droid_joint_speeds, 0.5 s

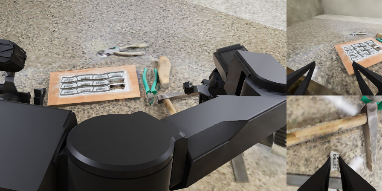R joints -66 35 85 -48 22 70 -33, 489 -316 16, -11 32 -94, 96 29 -1, 22. L joints -5 -4 0 105 5 0 -31, 442 213 68, 93 -2 -36, -2 -100 2, 99. Camera -195 -264 803, 67 13 -73, 19 -98 0

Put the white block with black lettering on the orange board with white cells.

[0.00, 0.02, -0.44, -0.15, -0.52, 0.37, 0.79, 1.00, 0.00, 0.00, 0.00, 0.00, 0.00, 0.00, 0.00, 0.01]
